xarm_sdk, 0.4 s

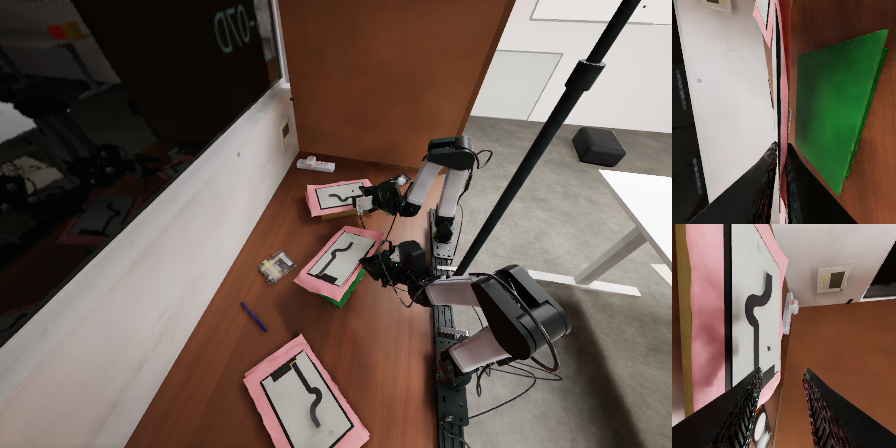R 336 -369 114, 73 -63 -27, 13 -25 96, 40. L 277 -4 137, 83 -39 -40, -37 17 -92, 7. Camera 257 492 835, 15 -67 -73, -98 -21 0
right.set_servo_cartesian([336.4, -368.6, 114.2, 105.5, -5.7, 47.6])
right.set_gripper_position(379)
left.set_servo_cartesian([277.0, -3.5, 137.5, -113.7, -0.4, -115.4])
left.set_gripper_position(63)

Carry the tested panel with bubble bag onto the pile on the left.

right.set_servo_cartesian([336.6, -368.7, 114.3, 105.5, -5.7, 47.5])
left.set_servo_cartesian([304.3, 40.5, 143.2, -113.0, -0.1, -104.8])
left.set_gripper_position(0)
